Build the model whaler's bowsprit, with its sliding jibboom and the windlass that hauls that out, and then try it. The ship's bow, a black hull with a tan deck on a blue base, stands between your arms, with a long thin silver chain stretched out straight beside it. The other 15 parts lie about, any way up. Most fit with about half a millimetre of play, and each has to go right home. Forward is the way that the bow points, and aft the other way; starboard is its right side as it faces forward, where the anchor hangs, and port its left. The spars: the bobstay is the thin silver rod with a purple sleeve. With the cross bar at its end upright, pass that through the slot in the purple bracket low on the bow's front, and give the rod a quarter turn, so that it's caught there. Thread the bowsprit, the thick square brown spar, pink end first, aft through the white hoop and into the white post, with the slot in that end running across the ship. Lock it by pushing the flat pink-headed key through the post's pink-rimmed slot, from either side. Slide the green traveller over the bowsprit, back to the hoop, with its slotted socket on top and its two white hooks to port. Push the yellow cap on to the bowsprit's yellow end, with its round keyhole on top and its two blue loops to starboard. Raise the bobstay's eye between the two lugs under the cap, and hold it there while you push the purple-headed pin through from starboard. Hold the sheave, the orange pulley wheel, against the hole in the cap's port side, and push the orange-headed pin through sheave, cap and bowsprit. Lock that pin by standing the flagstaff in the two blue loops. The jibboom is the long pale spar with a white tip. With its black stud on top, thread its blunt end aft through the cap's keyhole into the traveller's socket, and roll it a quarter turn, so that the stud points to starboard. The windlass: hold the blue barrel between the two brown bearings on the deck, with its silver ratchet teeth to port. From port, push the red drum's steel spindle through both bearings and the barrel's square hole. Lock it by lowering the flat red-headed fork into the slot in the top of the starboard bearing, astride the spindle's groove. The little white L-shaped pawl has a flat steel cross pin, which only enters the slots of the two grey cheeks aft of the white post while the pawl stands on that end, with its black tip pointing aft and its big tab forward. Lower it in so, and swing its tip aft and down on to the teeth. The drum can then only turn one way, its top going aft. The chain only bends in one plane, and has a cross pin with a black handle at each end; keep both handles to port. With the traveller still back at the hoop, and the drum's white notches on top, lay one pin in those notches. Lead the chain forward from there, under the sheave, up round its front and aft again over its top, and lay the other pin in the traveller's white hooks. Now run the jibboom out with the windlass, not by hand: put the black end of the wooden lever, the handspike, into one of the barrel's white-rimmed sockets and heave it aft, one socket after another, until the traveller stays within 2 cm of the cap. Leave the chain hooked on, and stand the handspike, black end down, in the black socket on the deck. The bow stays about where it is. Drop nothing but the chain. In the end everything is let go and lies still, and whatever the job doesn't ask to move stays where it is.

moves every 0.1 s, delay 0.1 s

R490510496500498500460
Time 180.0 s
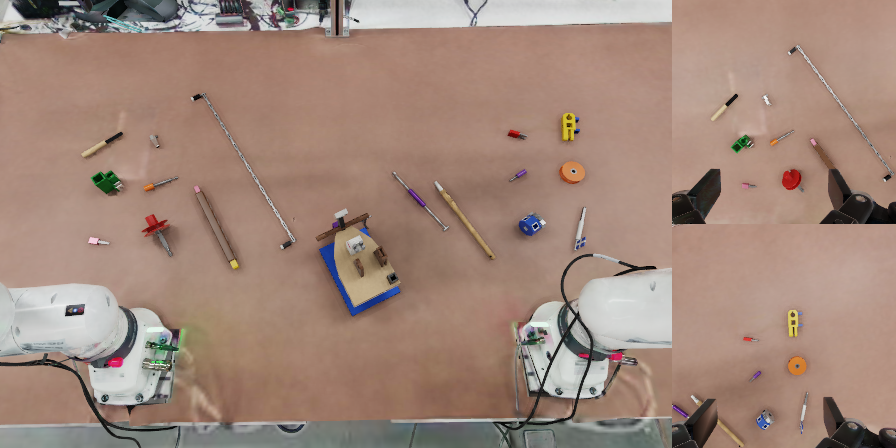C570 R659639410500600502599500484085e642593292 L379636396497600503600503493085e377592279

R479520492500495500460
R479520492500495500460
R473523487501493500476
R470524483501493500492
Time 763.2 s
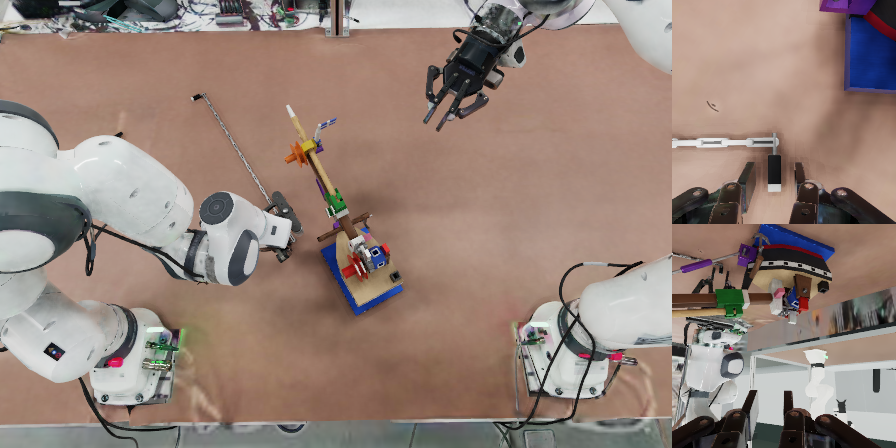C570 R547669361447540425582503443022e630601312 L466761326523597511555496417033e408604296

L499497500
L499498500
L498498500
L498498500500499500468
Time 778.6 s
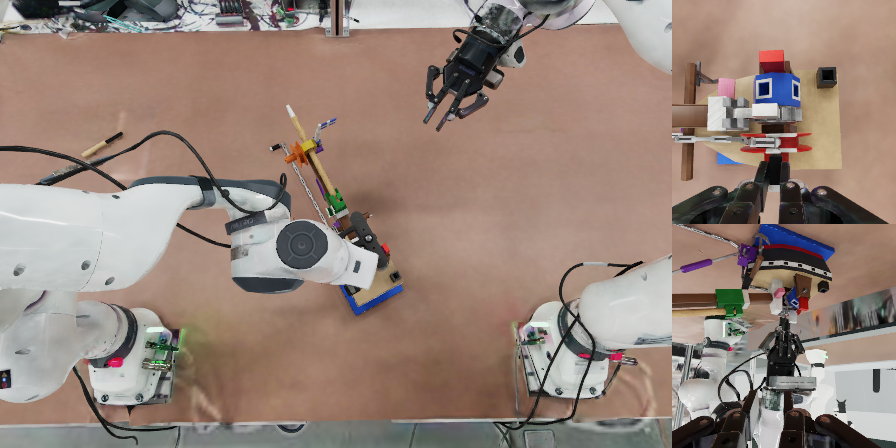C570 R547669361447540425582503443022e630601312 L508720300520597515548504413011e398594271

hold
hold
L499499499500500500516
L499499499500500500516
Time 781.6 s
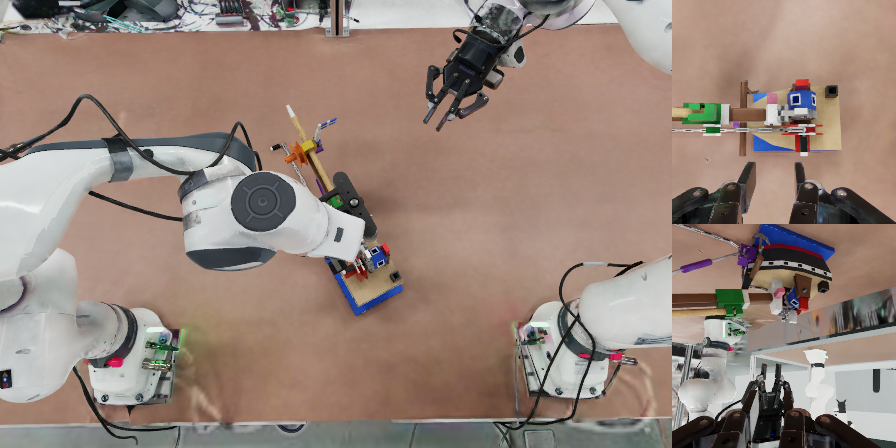C570 R547669361447540425582503443022e630601312 L500687307522596518549505413033e375591267

L476480545498502498500
L478487539498502498500
L486494524498502499500
L487497524499502498500
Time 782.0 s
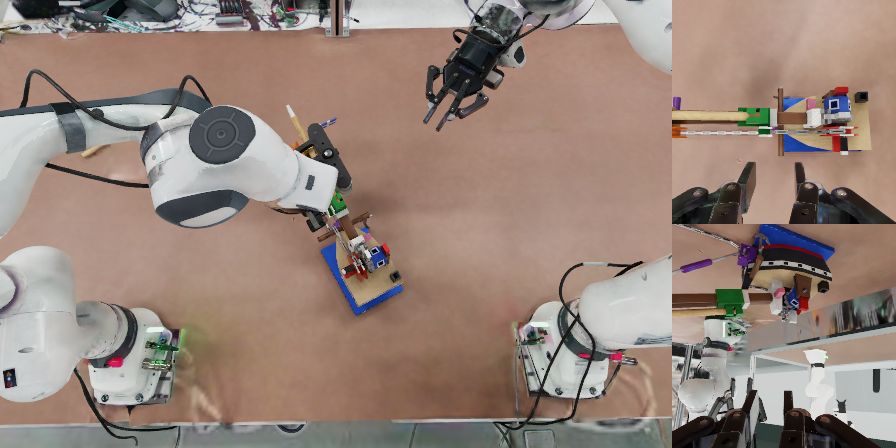C570 R547669361447540425582503443022e630601312 L491679322524596518549504413033e367591267

L485498527499503498500
L482498534499503498500
L485498528499502498500
L484498529499502497500
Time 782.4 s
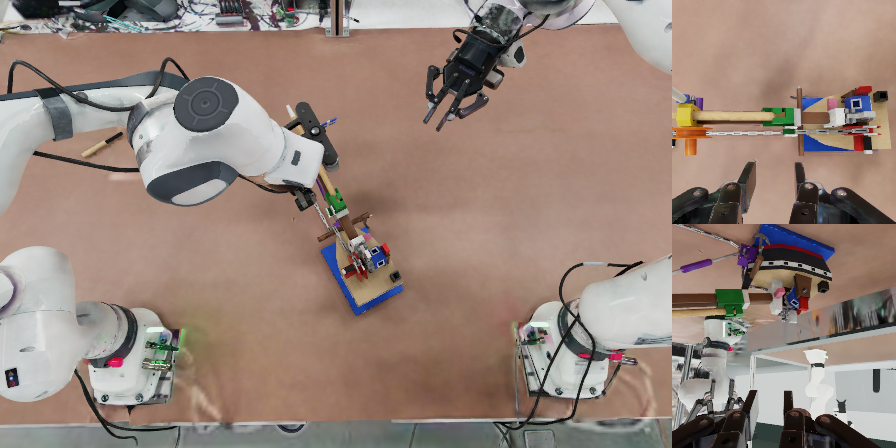C570 R547669361447540425582503443022e630601312 L486678331524596518548504413033e365591268

L484498530499502497500
L482498535499503496500
L487499528499502496500
L488498530500502496500
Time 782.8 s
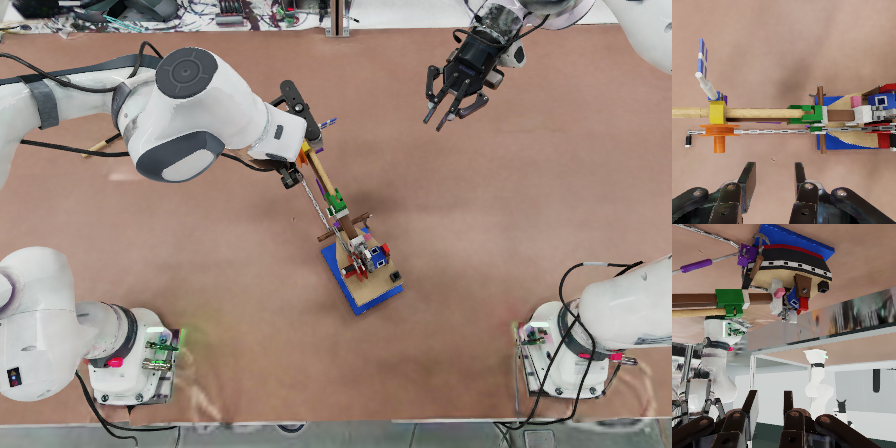C570 R547669361447540425582503443022e630601312 L479678341524596517548504412033e364592268

L488498532500502496500
L487498538501503496500
L491498531501502496500
L491498534501502496500
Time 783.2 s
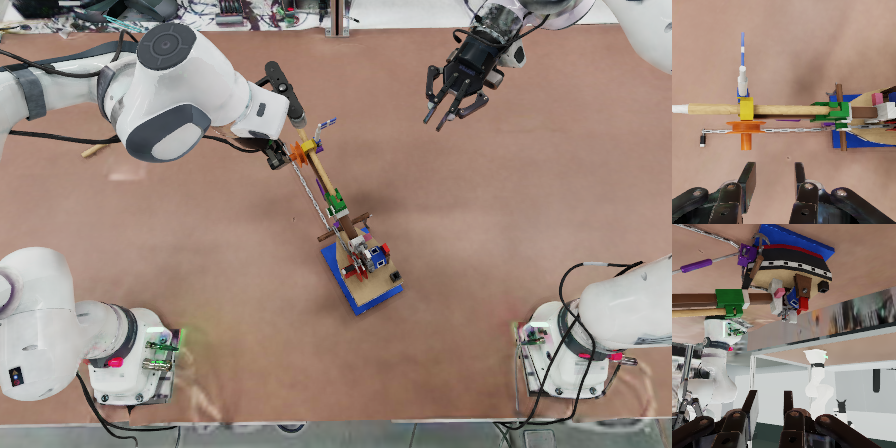C570 R547669361447540425582503443022e630601312 L473678350525595517547503412033e363592269

L491499536501502496500
L489500542501502496500
L493500536501502496500
L492504540501501497500
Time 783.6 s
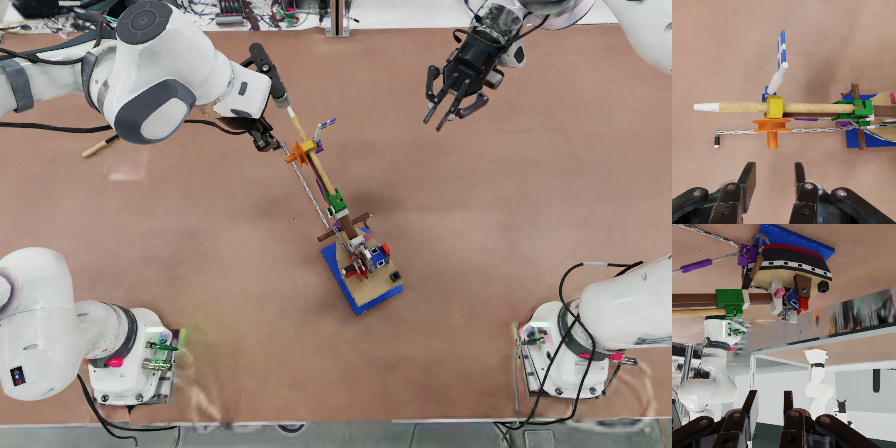C570 R547669361447540425582503443022e630601312 L466677359528595516547502411033e362592270

L493507543502501497500
L491509549502501498500
L495509541
L495513542
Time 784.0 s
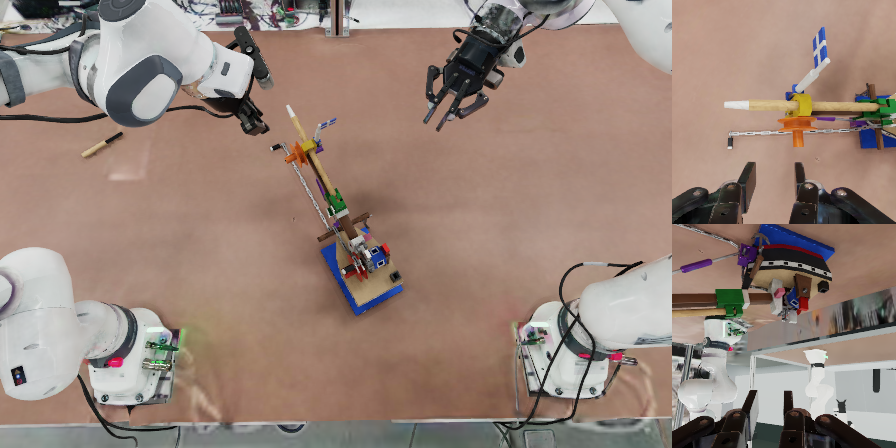C570 R547669361447540425582503443022e630601312 L460678368530594516546500411033e363592271

L495516544502501498500
L492520548503501498500
L493518542503501499500
L493523540503501499500
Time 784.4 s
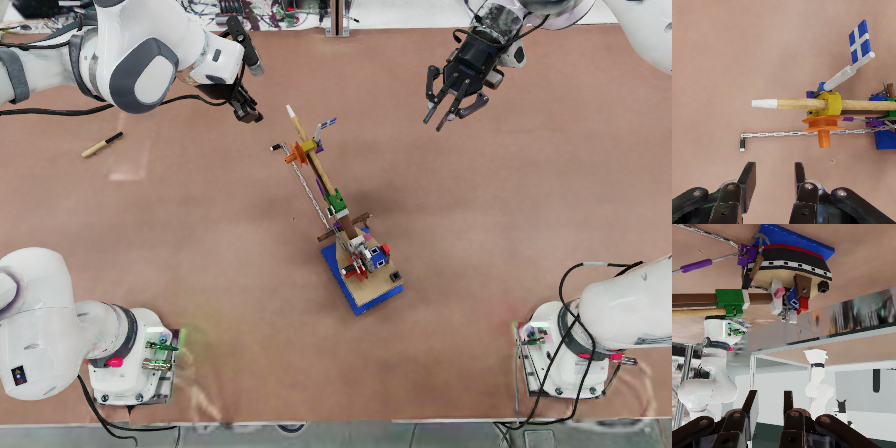C570 R547669361447540425582503443022e630601312 L456682377532594515545499411033e366592274

L495527539503501499500
L493533542504501499500
L495527537504500500500
L495532534504500500500
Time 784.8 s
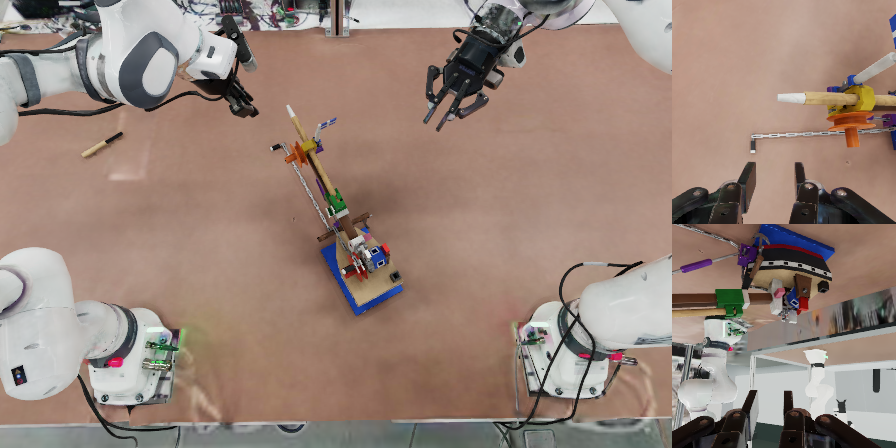C570 R547669361447540425582503443022e630601312 L452689384534593515545498411033e372592278

L497536532504500500500
L496543532504501500500
L496536528504500501500
L495541526504500501500
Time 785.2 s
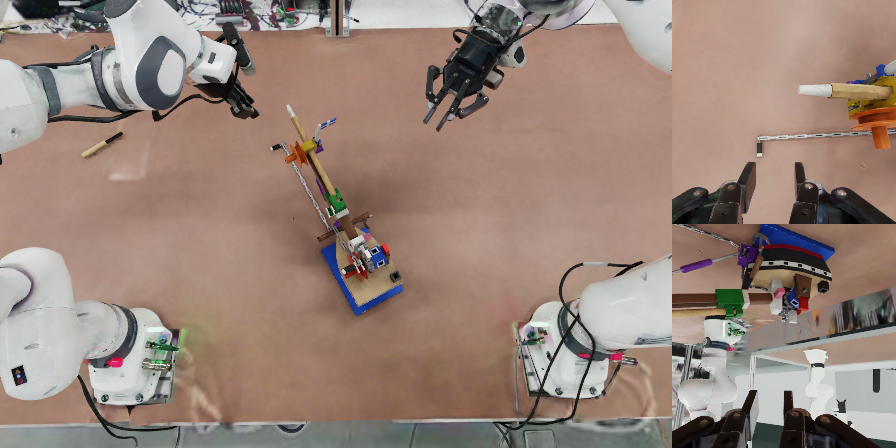C570 R547669361447540425582503443022e630601312 L450698389536592515544497410033e380593281

L496543524504500501500
L496548524504500500500
L495540522504500501500
L496543520504500502500
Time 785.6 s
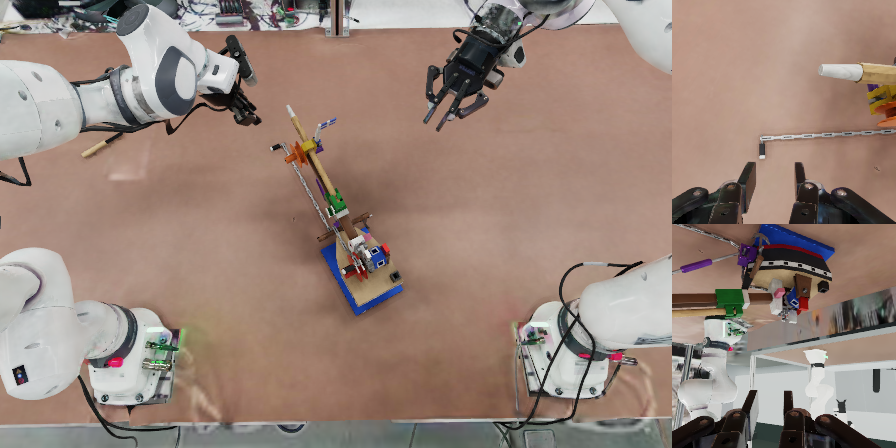C570 R547669361447540425582503443022e630601312 L449709392537592515543497410033e388594285

L497546519504500501500
L498551519505500500500
L496543518505499501500
L494546518504499502500
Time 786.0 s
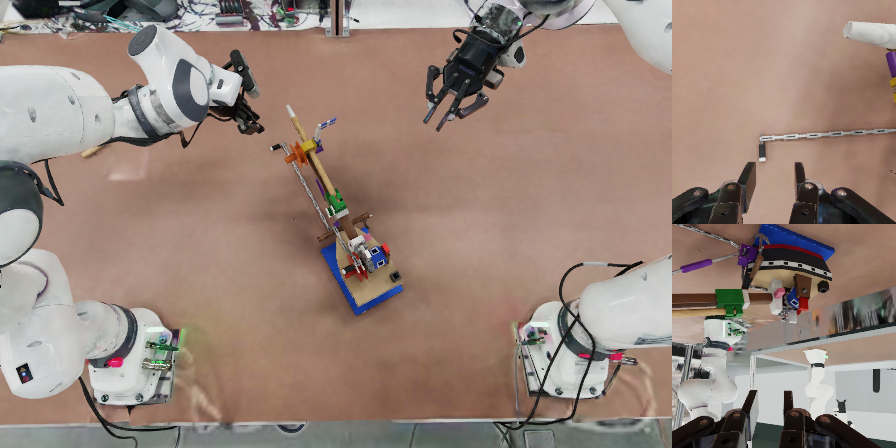C570 R547669361447540425582503443022e630601312 L449720393539591515543497410033e396597290

L495546518504499502500
L495546518504500501500
L494544518504500502500
L494540517503499502500
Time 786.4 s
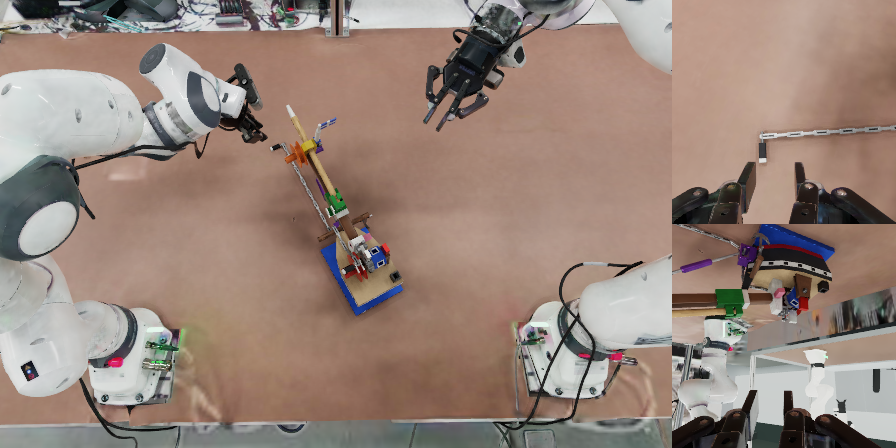C570 R547669361447540425582503443022e630601312 L449731394539591516542497409033e402601294

L494535516503499502500
L494530515503499502500
L494526514504499501500
L493523513504499501500
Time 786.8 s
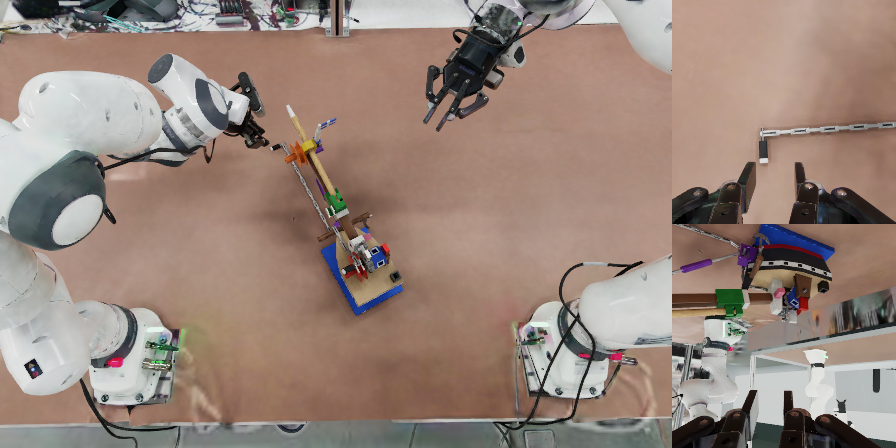C570 R547669361447540425582503443022e630601312 L449738395539591515542497409033e406605299

L493522512504499502500
L492522512503499502500
L493522512503499502500
L493521511503499502500
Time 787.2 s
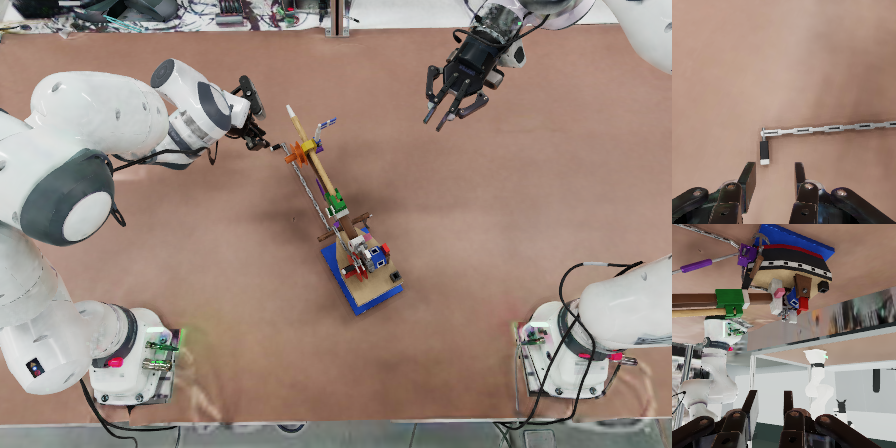C570 R547669361447540425582503443022e630601312 L449741396540590516542497409033e408606300

L493519511503499502500
L492516510503498502500
L492514510503498502500
L492513510503499502500
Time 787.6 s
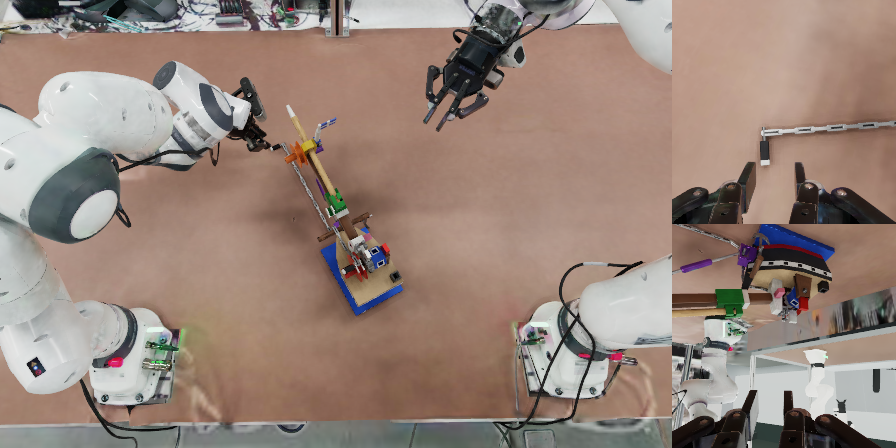C570 R547669361447540425582503443022e630601312 L449743396540590516542497409033e409607302

L493512510503499502500
L493513509503499502500
L494512508
L496509505
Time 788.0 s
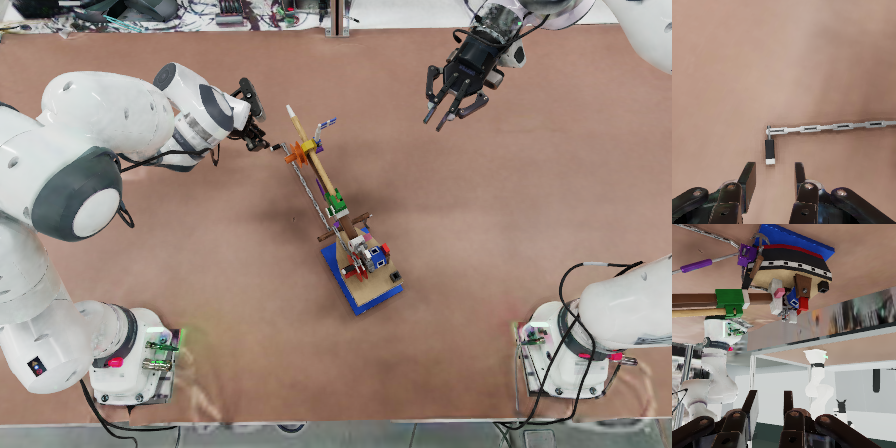C570 R547669361447540425582503443022e630601312 L448745398539590518542500409033e409608303

L498504503
hold
L501497500
L501497499
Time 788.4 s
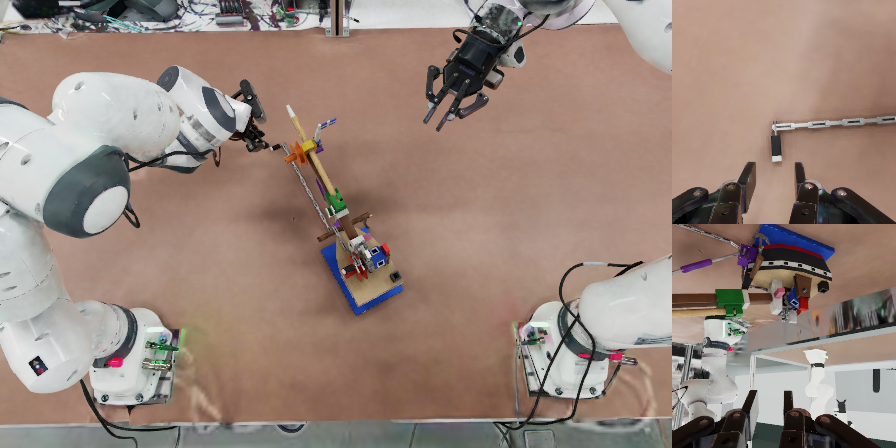C570 R547669361447540425582503443022e630601312 L447747399538591519543501410033e410610304

L500497499
L500498498
L500498498
L500498498
L500498498
L500498498
L500498498
L504509501500497499500
L507517502500495499500
L508522504500495500500
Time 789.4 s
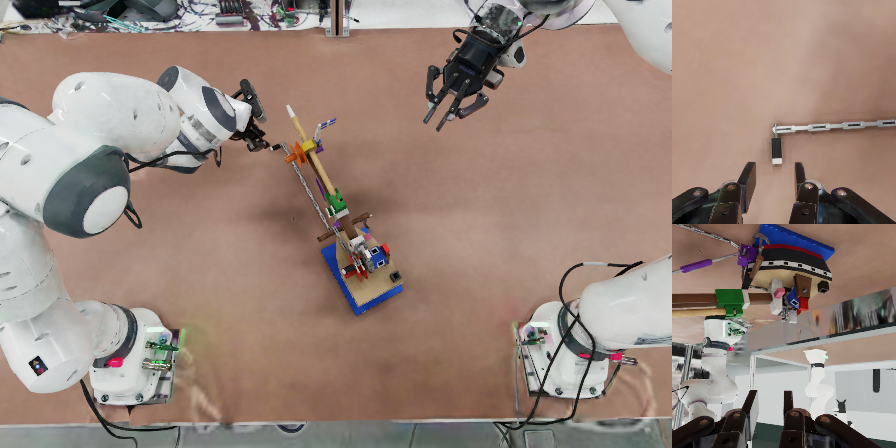C570 R547669361447540425582503443022e630601312 L448747399539590519544500410033e411610304

L507527506499496502500
L506528509500497502500
L506526511500497502500
L505523511
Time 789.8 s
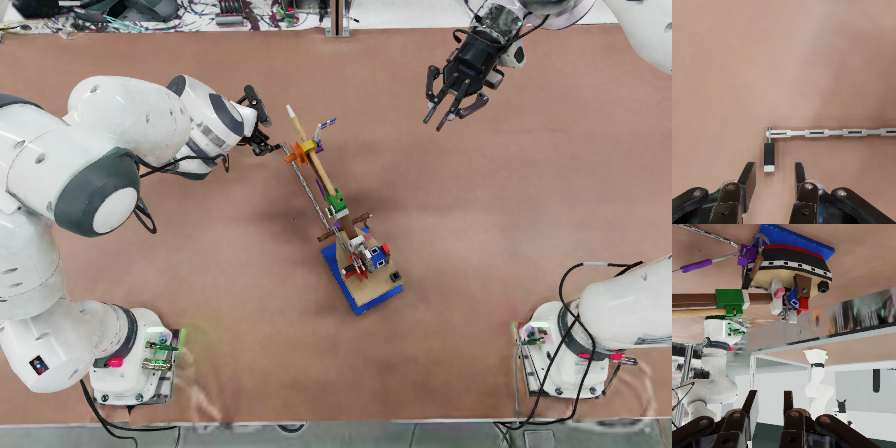C570 R547669361447540425582503443022e630601312 L451752398538590521547500412033e413612306

L504520510
L504517510
L503516509
L503516509
